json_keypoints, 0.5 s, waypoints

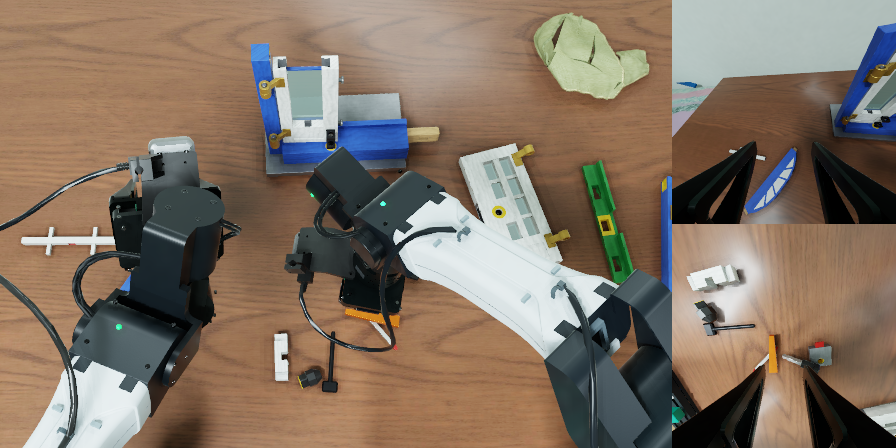R 255 0 73, -1 12 -99, 99 -16 -3, 38. L 326 221 215, 83 27 -49, 19 -96 -21, 55. Camera 34 36 901, 34 0 -94, 0 -100 0
{"right": {"points": [257.0, -13.5, 191.9, 226.9, 5.2, 73.7, 283.7, -4.3, 71.8]}, "left": {"points": [227.0, 189.3, 273.7, 333.4, 185.5, 206.9, 319.3, 257.4, 222.2]}}

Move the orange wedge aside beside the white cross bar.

{"right": {"points": [242.8, 0.1, 186.3, 211.9, 12.1, 67.5, 268.0, 3.0, 65.6]}, "left": {"points": [228.3, 192.3, 271.8, 333.0, 188.7, 202.6, 320.1, 259.8, 219.0]}}
